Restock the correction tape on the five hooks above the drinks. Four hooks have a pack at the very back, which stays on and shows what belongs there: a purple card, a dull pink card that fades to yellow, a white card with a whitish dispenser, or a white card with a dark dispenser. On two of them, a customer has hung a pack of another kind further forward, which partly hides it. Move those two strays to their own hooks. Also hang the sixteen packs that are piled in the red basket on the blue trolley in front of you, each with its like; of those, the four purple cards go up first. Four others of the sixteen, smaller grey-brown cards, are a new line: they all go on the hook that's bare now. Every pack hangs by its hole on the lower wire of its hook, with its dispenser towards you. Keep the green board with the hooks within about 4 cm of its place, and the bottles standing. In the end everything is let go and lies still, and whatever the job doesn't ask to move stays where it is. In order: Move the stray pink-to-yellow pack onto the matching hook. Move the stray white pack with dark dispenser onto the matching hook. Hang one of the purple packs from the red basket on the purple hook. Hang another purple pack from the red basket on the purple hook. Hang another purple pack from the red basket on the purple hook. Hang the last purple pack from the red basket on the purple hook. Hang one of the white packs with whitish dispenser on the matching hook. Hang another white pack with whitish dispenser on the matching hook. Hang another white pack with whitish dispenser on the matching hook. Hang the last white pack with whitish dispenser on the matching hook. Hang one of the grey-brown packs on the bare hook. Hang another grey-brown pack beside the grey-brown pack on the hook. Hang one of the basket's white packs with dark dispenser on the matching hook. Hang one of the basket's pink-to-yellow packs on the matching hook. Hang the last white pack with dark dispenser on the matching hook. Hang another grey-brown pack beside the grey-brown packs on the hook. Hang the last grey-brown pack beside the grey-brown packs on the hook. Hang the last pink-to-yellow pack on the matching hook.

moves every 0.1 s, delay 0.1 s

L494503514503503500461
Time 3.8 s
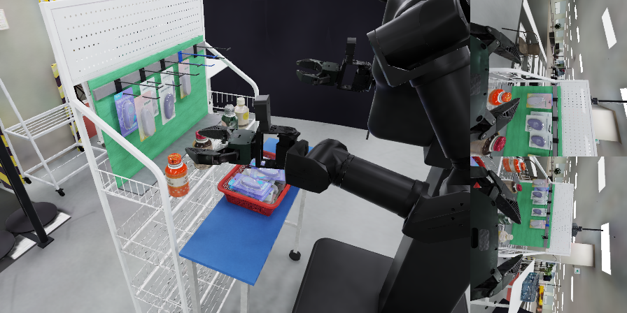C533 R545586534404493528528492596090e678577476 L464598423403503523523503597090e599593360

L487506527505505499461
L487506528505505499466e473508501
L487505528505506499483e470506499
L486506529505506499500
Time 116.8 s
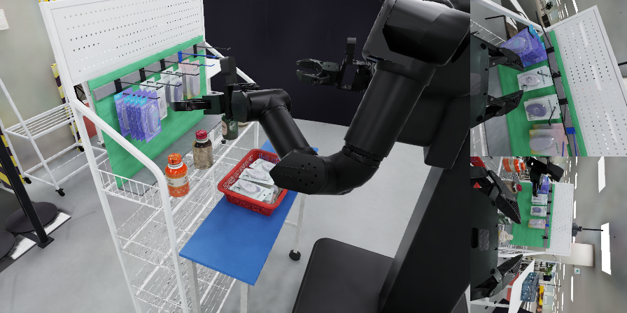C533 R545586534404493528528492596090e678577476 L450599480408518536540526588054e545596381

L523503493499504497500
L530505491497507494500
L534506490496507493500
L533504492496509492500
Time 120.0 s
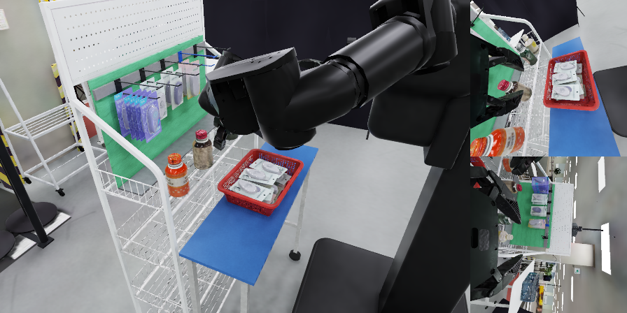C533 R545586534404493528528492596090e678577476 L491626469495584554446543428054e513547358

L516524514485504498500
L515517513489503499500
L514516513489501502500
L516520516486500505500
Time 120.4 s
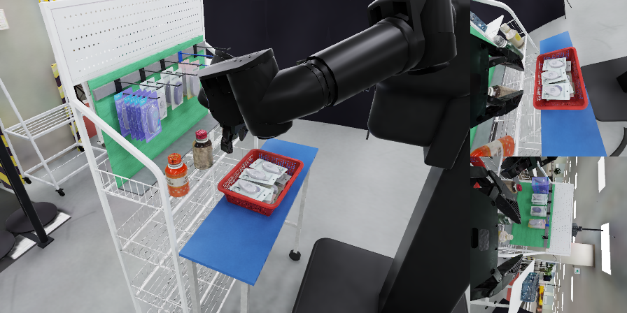C533 R545586534404493528528492596090e678577476 L497635473500592538443531424054e508551372

L519516518490502503500
L515516515490501503500
L513517514488500503500
L518516517489501502500
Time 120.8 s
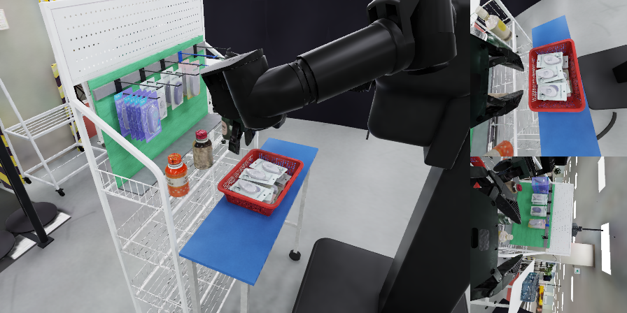C533 R545586534404493528528492596090e678577476 L504642479495597522441515421054e506554386

L507510508494500502500
L505508506495500502500
L506509506494500502500
L510508509495500501500
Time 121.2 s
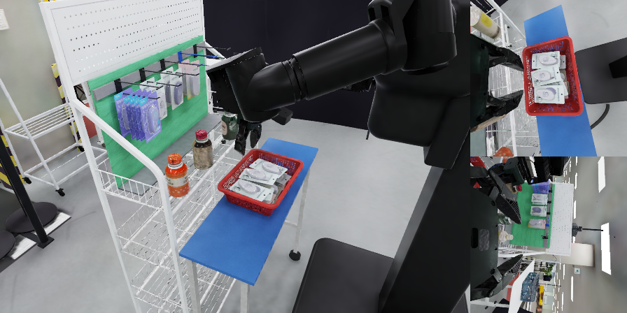C533 R545586534404493528528492596090e678577476 L507645483493599512440506420054e506556396

L506507506495500501500
L504506504496500501500
L504505504497500501500
L504505504497500501500
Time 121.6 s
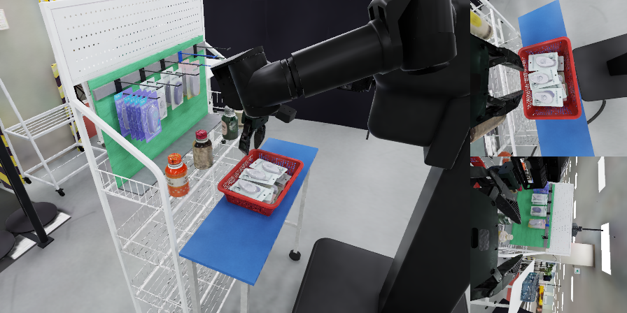C533 R545586534404493528528492596090e678577476 L510648486491599505439499420054e508558405

L505505505497500501500
L504505504497500501500
L503504502
L501502500
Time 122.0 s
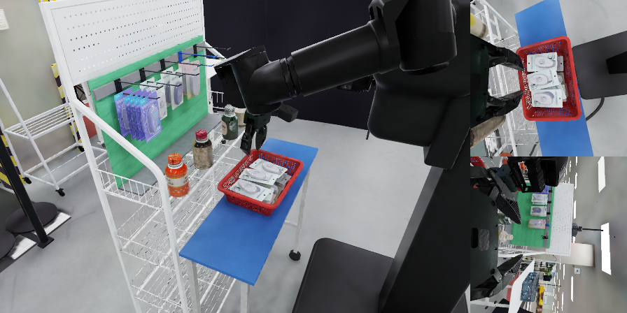C533 R545586534404493528528492596090e678577476 L512650487490599502439495421054e509558409

hold
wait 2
L506514496497499496500
L513527492494499492500
L513528491495500492500
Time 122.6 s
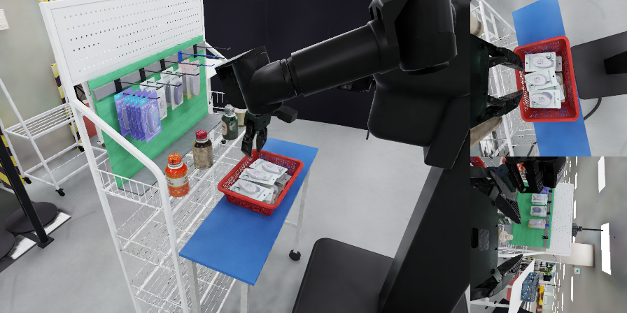C533 R545586534404493528528492596090e678577476 L513653486494600499439495421054e510560410

L507526493497500495500
L505528495497500496500
L505525497
L501519498
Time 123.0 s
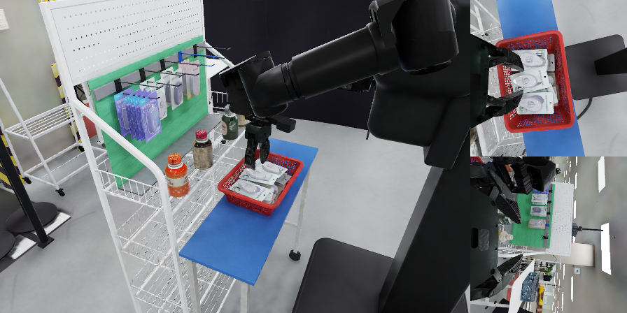C533 R545586534404493528528492596090e678577476 L517664484501600494439496421054e513563415

L500515498
L501514499e506510501
L501508499500500500468
L503503501501499500468
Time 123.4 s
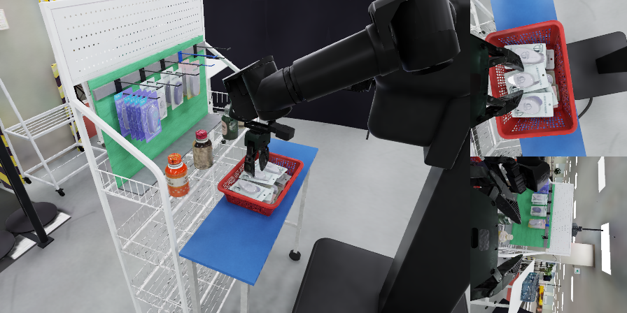C533 R545586534404493528528492596090e678577476 L516670483501600493439495421051e515566417

L501500502501500500475
L501500501500500500485
L500500501500500500485
L501499501500500500485
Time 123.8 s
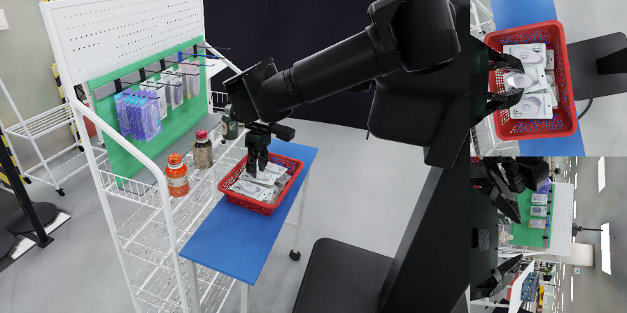C533 R545586534404493528528492596090e678577476 L517671483501600494439496421038e515567416

L500487501501500501490
L500475501501500503490
L499458503504500508490
L501447505507501513490
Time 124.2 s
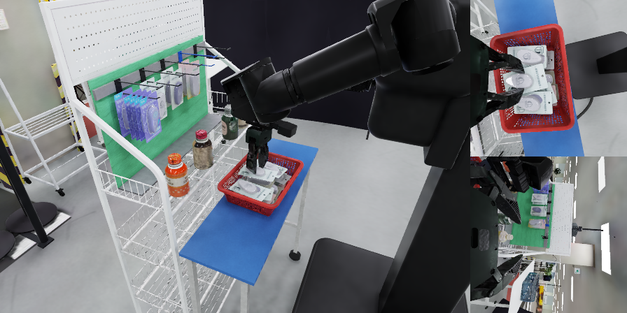C533 R545586534404493528528492596090e678577476 L516664483497600494440494420038e513566413

L503465505506502508490
L506487505503502502490
hold
hold
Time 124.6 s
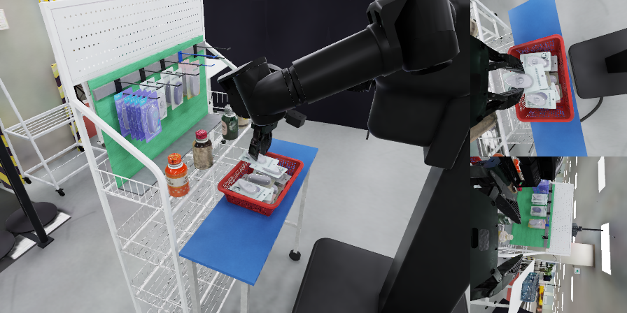C533 R545586534404493528528492596090e678577476 L517653484488599500440493420038e510563405

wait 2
L489488490508500498490
L479475481516499496490
L472467475518499495490
L479466480519501495490
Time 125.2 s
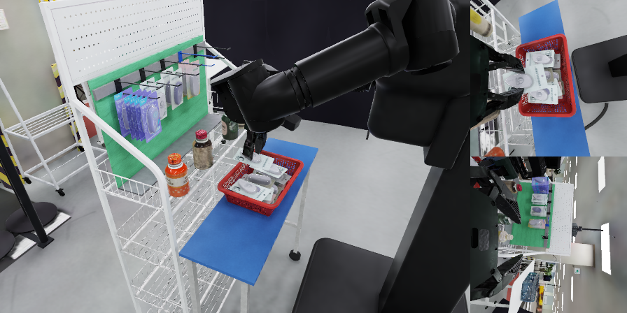C533 R545586534404493528528492596090e678577476 L511647479492599514441506420038e508560391

L476466478519500496490
L476467478519500496490
L475465480519499499490
L475464480518497501490
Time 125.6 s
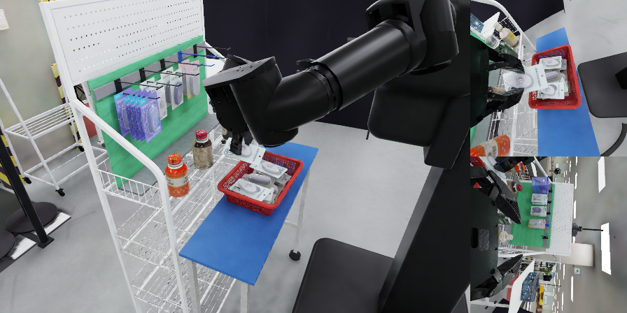C533 R545586534404493528528492596090e678577476 L501634470497591541442532425038e511552366

L480465485516495505490
L482467490514493509490
L495481498511477492490
L502495500509462473490
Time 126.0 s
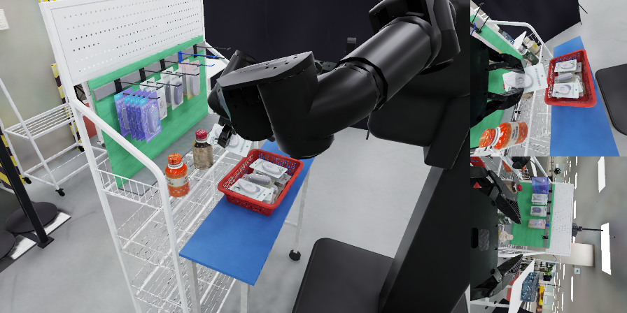C533 R545586534404493528528492596090e678577476 L492621464486580559450546426038e518546348

L503502499508457467490
L501501498508456467490e512514493
L503501500508457467490e509516497
L503501501508457467490
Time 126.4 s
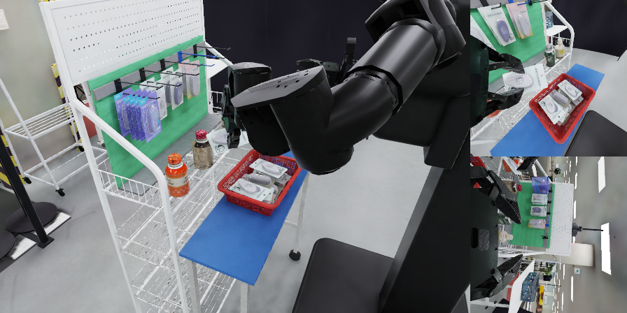C533 R545586534404493528528492596090e678577476 L492620464485579560516562423038e523549344

L502499502508457468490
L502498502508457468490
L501497502508457468490
L499496502508457468490
